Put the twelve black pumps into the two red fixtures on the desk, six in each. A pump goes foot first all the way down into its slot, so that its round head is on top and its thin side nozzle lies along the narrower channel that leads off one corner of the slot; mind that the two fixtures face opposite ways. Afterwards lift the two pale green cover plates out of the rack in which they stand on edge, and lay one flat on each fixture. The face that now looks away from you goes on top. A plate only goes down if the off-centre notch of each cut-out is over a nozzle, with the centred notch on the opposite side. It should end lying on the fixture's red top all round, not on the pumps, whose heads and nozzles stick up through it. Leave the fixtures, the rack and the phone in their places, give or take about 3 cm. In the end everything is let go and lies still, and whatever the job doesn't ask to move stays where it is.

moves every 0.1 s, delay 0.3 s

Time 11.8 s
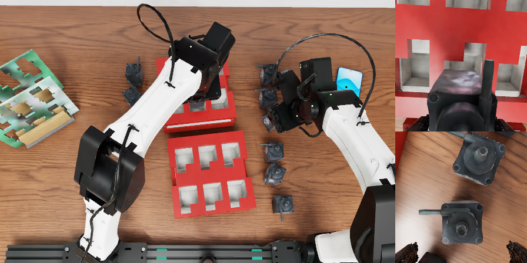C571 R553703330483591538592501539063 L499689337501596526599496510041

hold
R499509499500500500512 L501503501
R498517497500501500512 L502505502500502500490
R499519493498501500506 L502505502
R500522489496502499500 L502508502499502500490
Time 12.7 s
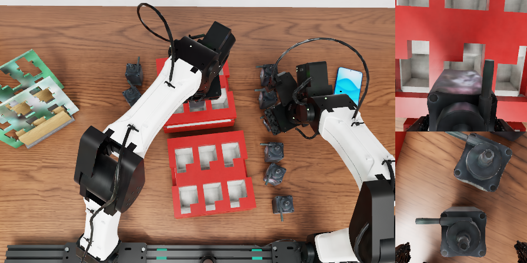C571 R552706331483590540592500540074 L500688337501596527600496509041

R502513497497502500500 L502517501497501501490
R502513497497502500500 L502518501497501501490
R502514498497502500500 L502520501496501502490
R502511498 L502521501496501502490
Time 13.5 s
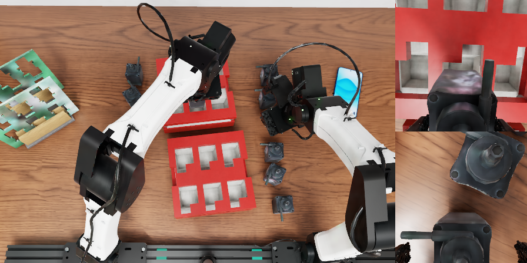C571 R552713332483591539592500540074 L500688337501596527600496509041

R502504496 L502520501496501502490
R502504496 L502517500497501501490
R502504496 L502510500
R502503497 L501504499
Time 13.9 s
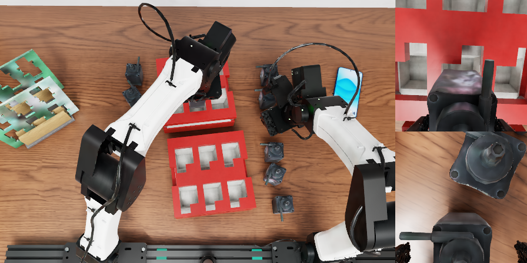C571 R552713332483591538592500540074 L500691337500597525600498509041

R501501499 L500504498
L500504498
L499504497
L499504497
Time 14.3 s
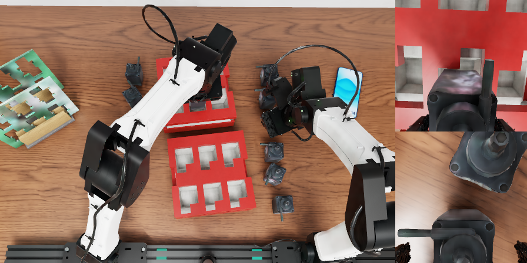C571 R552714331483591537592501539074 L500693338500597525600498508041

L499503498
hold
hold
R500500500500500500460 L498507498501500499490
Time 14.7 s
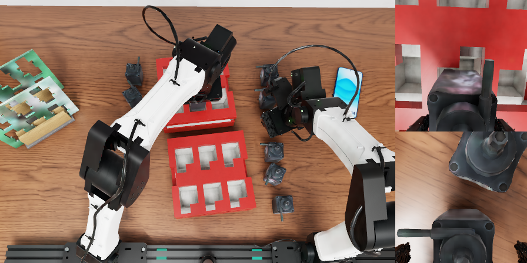C571 R552714331484591537592501538074 L500693338501597524600497508041

R500500500500500500460 L498514497503500498490
R500499500500500500460 L497518495
R500498500500500500460 L498511496
R500486505502500500460 L500504499503500498490
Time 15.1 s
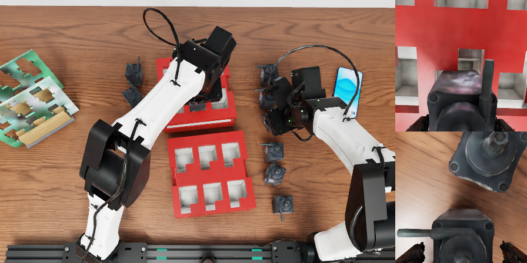C571 R552714331484591537592501538048 L500697338501597525600497508041

R499473509504500500460 L500504499503500499490
R499458509504497500490 L500506499
R498444512506494501490 L500508499
R497447516509494501490 L500508499
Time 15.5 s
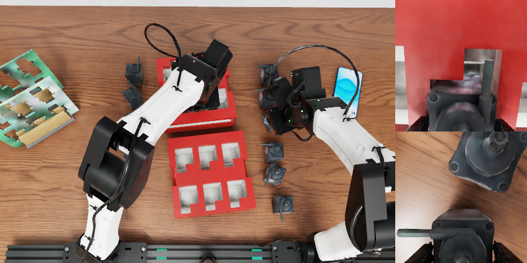C571 R553714330484592535592501538042 L500704337502597526600496508041

R490445510511488502490 L499508499499499500523
R485446498509483502490 L499508498498499500523
R483449495509481503490 L499508498498499500520
R478455491510479504490 L496507496497499501500
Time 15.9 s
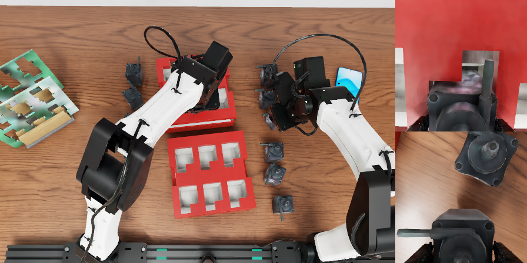C571 R553706330484593533591501540042 L500704337502596528600496507042

R472465481508478504490 L496505496497499501500
R469473474505477503490 L496503497497499501500
R468475470505477503490 L498491499498499500500
R468478466504476503490 L500479502500499500500
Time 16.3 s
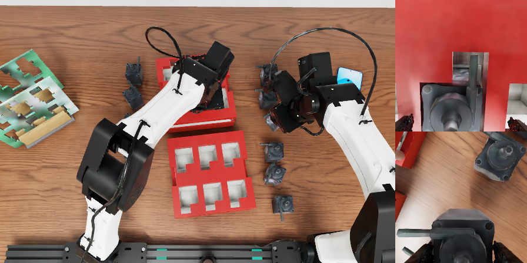C571 R550698325479593531585501553042 L501704337503596529600495506062

R471479469504478503490 L503472507
R470478469504478504490 L499468503504496498500
R470479467503477504490 L491470493503493499500
R472480468503479504490 L486472487502492500500
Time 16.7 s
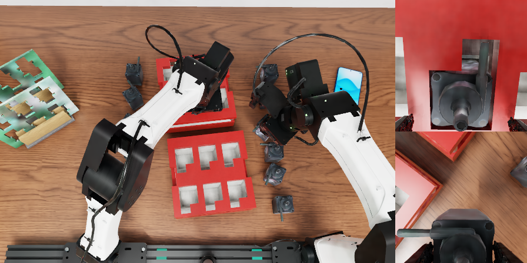C571 R541693316473592527572501569042 L500702335501597525600497507063

R473480470503480504490 L479472479505490500500
R474481470503480504490 L474477475507489500500
R473481469503480504490 L470481472507488501500
R479482477503484504490 L477483482507490501500
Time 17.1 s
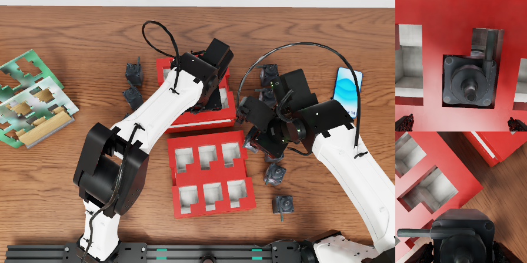C571 R533689305467592521555501583042 L497698331500597524599498511063

R479481477503484504490 L477485483507489501500
R478480475503483504490 L475487480508488501500
R474476472504481505490 L470488473508487501500
R479475480505485506490 L477486482508489500500
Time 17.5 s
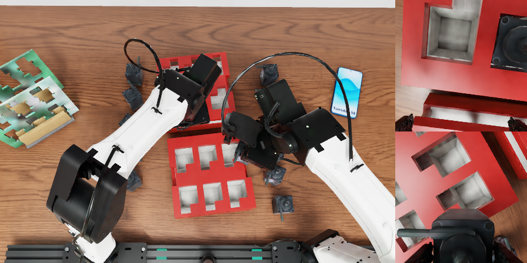C571 R527687297464592515542502591042 L490696322496597526598499519063

R478473481505485506490 L477486482508489500500
R475472479505484506490 L475489480507489501500
R471470475505481507490 L470490473507488501500
R478473481505485507490 L478489482507490501500
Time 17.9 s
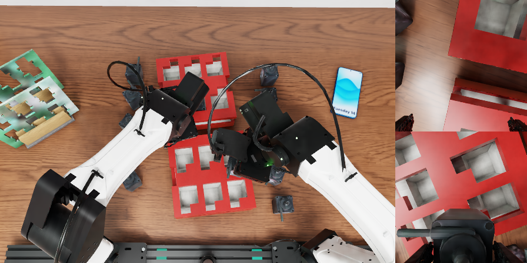C571 R522686289463593509529502596042 L483696313492596528596500527063

R481482483504485507490 L477490482507489501500
R482491483504484506490 L474492478507489502500
R480498480503481506490 L469493471507488502500
R484499484502484506490 L476491480506490501500
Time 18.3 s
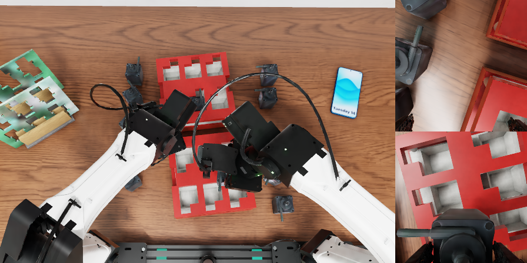C571 R516684282462592504514502599042 L475695304489595530593500536063

R491509487500488504490 L476492480506489502500
R494514492500491504490 L476494479505489502500
R496517492500492503490 L474494477505489502500
R497515492499493503490 L478493482506491502500
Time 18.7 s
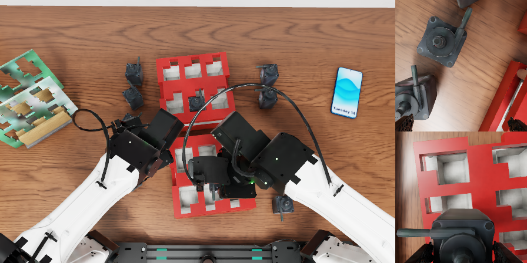C571 R512685279460591501501500600042 L468695296486594532591499542063

R496509493499494503490 L483494488505492502500
R496503494499494503490 L487500493504493502500
R495498495499495504490 L490504496504494502500
R495496495499495504490 L491506496503495502500
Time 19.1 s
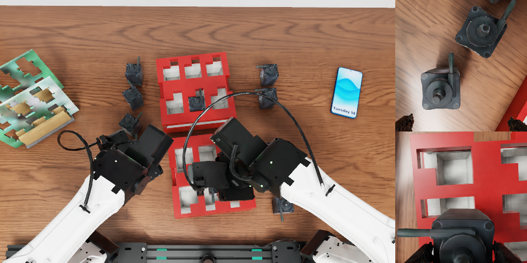C571 R512692278459591500497499600042 L462695288482593533587499550063

R495496495499496504490 L494503499504496501500
R496497495499496503490 L495502501505496500500
R496497495499496503490 L495502501505496501500
R497497496500497503490 L495502500505496501500
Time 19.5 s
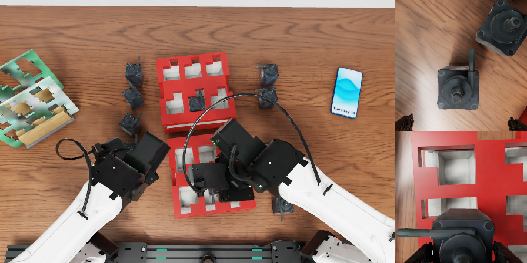C571 R512692278459591499496499600042 L460698285479593531585501552063

R497497497 L495501501505496501500
R498497498 L496498502505496500500
R499497499 L497496503505497500500
R499497500 L497495504504498500500
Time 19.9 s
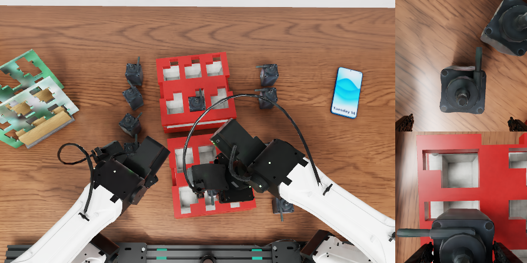C571 R511692277458591497494500600042 L459700284478592531584501554063

R500497500 L497495504504498501500
R500497500 L497495504504498501500
R500498500 L497494504504498501500
L498495503503498500500
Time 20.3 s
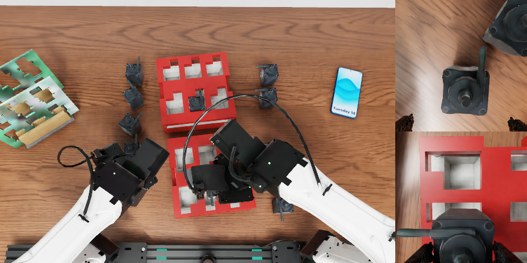C571 R511692277457590497493500600042 L459701284478592532584501555063

L499496503
L499498502
L500498501
L501498501
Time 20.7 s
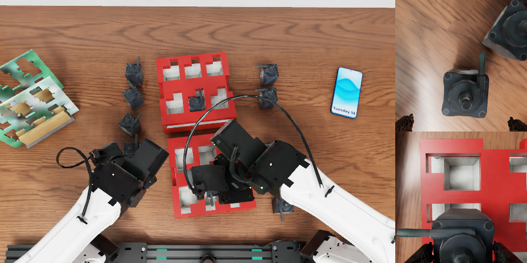C571 R511691276456590497493499600042 L458700284478591534583500555063

L501498501
hold
hold
hold
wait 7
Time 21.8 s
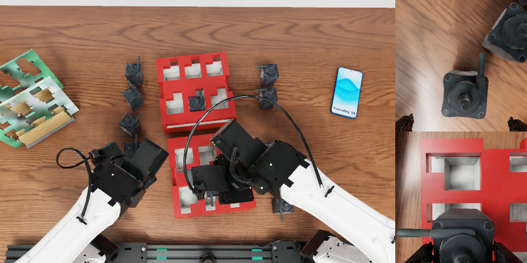C571 R511692276456590497493499600042 L458700285477591534583499556063

hold
R499503501500500498490 L497507499500501500512
R498507500 L495514499500502500512
R498511501499500496490 L494520499500502501506
R499515502497501495490 L492525494497502502500
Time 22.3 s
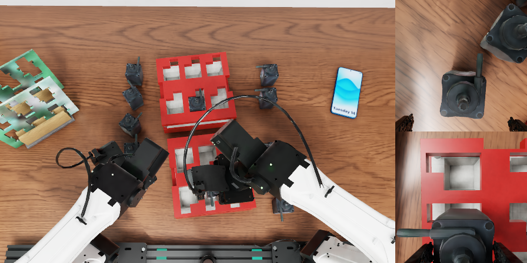C571 R511692276456590497493499600042 L458700285478591535583499556066

R500514502496501495490 L493520494496502503500
R500514502496501495490 L494519494496501503500
R499512502497501496490 L495519494496501502500
R499511502497501496490 L494520493496501502500
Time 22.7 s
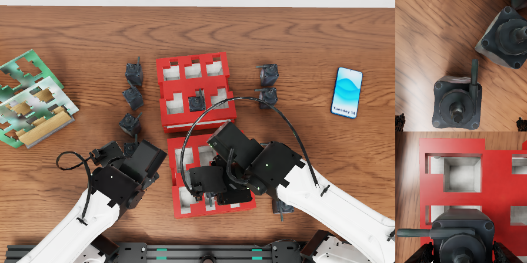C571 R510693276458591497491499600042 L458703286479590538583496555074

R499509502497501497490 L495518494496501502500
R500507502498501498490 L496518496496501502500
R499505502 L497518497496501502500
R500505502 L497518496496501503500
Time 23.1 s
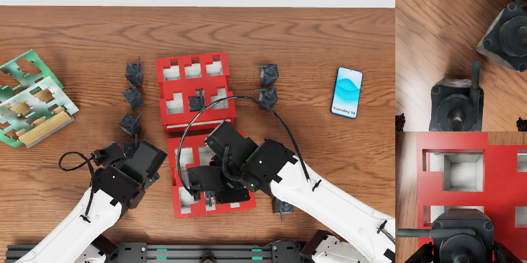C571 R510696276460592495491501600042 L458705287479590538583496555074

R500505501498501498490 L496515494496501503500
R500505501498501498490 L495513492496501502500
R500504501 L495511492497501502500
L495511493497501502500
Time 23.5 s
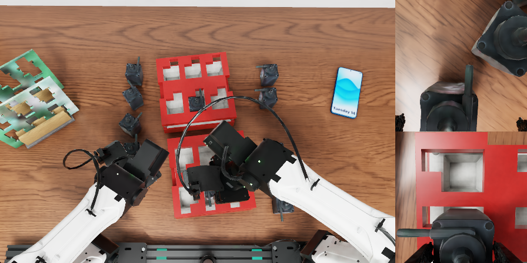C571 R510696277460592495491502600042 L459707288479590538583496555074

L496510493497501502500
L496510493497501502500
L496508494497501502500
R500498501 L498505497
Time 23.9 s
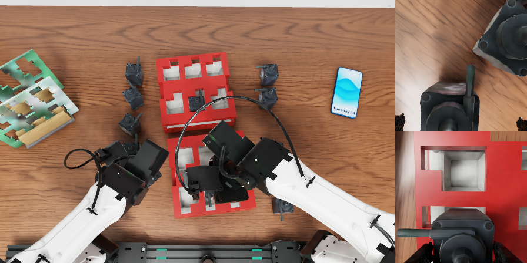C571 R510697277462592494492503600042 L459708288479590537583497555074

R500498501 L499503499
R499498501
R499498501
hold
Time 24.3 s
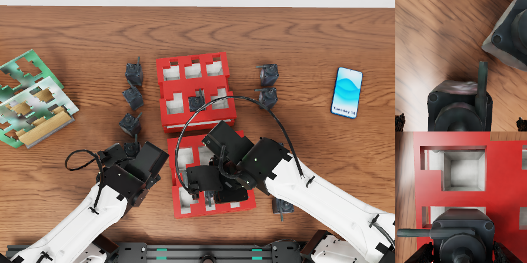C571 R510698277462592494492503600042 L458710287478591535584499555074

R499498501
R501505500502500502490 L500500500500500500460
R503512499504501504490 L500500500500500500460
R504521497503500503490 L500499500500500500460
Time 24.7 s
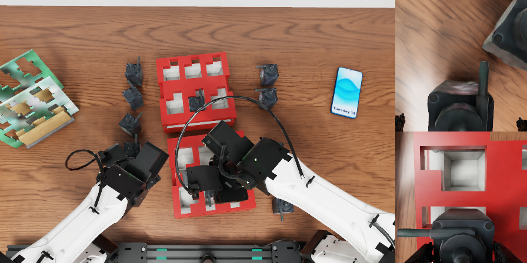C571 R510698277462592494492503600042 L458710286478591535584500554074

R506527495 L500498500500500500460
R506528496 L501493501501500499460
R505528496 L502487503501500499460
R505525496 L504482505502500498490
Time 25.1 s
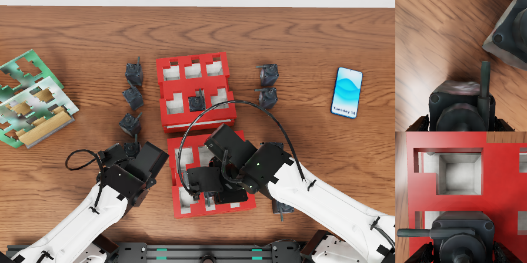C571 R509700277458591497492500600042 L458710286478591535584500554041

R505521496 L506476509504500497490
R505516496499500498522 L508471512505500496490
R505512496499500498522 L507469511505500497490
R505507497499500498519 L506469510505500497490
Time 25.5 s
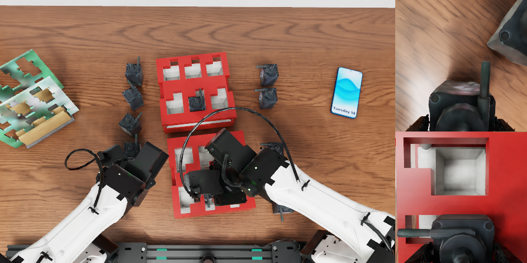C571 R509706277458590497492499600042 L457709286477591533584501554041

R506505496 L505468509505501497490
R503490499500500499500 L507467510505502497490
R499476502501500500500 L510467511505503497490
R495474505503500502500 L509473510504502497490
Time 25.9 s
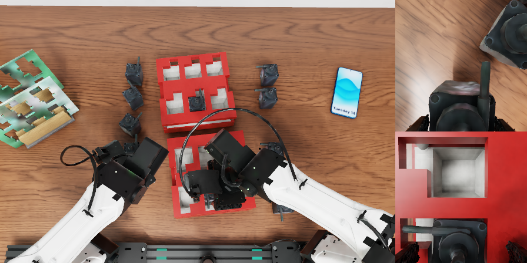C571 R509707277457590497492499600062 L458703286478591534584500554041

R503469504504501502500 L512474510504503498490
R517466499503502500500 L514473510503504498490
R516469499503501500500 L514476510503503498490
R520479501504501501500 L517477512503504498490
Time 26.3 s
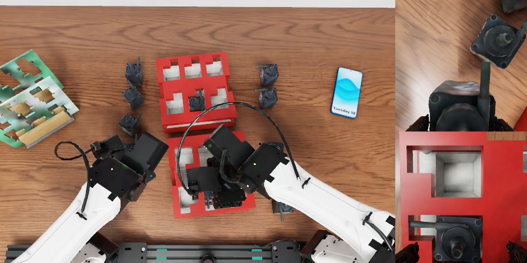C571 R509702277458591496492500600062 L459697288479591536585499553041

R528492497503500499500 L520477512503505498490
R537498493501499497500 L526477516503505498490
R541503489500498496500 L530479518503505498490
R545505488500498496500 L528483517502505498490
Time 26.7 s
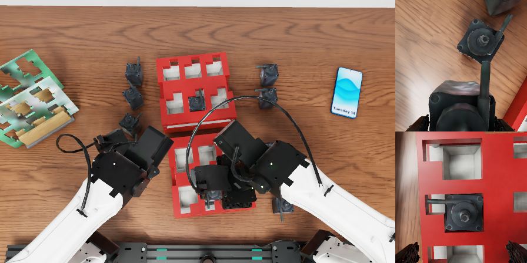C571 R514693277459591498496501600062 L462692290480591537587499550041

R546503488500497496500 L524485515502503498490
R546500488501497497500 L523485514503503498490
R532502490501495498500 L518486511503502498490
R532503489501494498500 L517486511503502498490
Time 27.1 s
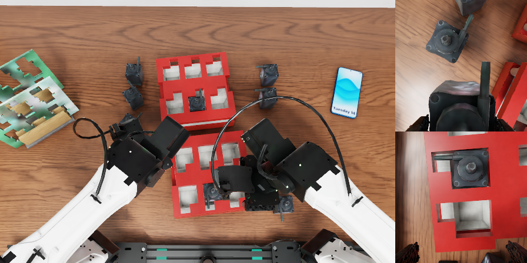C571 R527691275463593499500501600062 L470689295483591538590499544041

R536503487500495497500 L519486513503502498490
R543501486500496497500 L522485515503503498490
R530502489501494499500 L517487512503502498490
R527515490501493498500 L518486513503502498490
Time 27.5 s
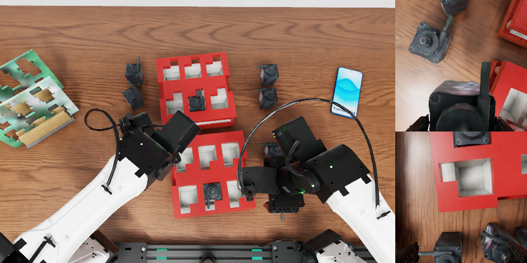C571 R539689274465594501503500600062 L475688297484591538591499541041

R528526489500494498500 L522485516504503498490
R528529487499495497500 L523485516504504498490
R517530489499494498500 L527484521503505498490
R508531492500493498500 L533482528504506498490
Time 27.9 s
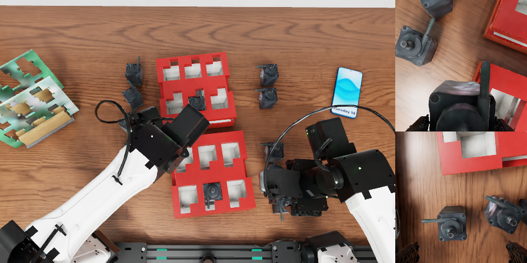C571 R551689273467594502505499600062 L479687301485591539592499539041

R504534493500494499500 L538482532503508498490
R503528492499496499500 L530485523503507498490
R503518491498497499500 L529485524503507498490
R502511492498498499500 L531483527503508498490
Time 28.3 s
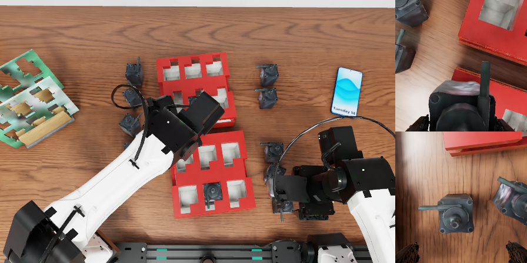C571 R556697272469595502503499600062 L487685308487591540594498535041

R502509494 L536482533503509498490
R502509493 L527485524502507499490
R502509493 L526486524501507499490
R502509493 L527485528501508499490
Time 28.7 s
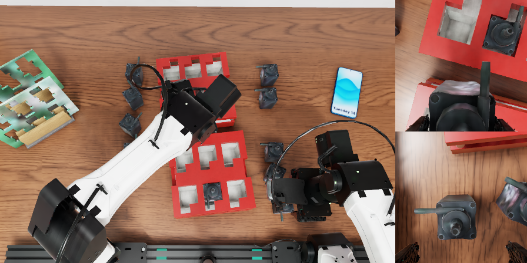C571 R556701271469595501502500600062 L497683318491590543596496528041

R502507495 L533484534502509498490
R501504498 L525487525502507498490
R501502499 L523492525501507499490
L521494526500507500490
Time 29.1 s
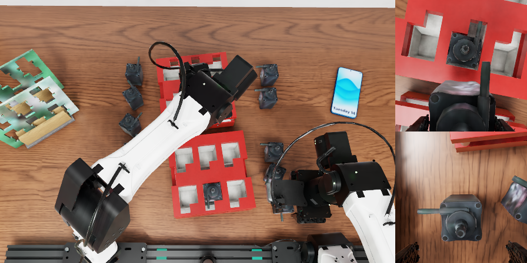C571 R556703270469595499501501600062 L505681327494590543598497521041

L522495528500507500490
L517496522500506500490
L511500514500504499490
L506502508501503498490
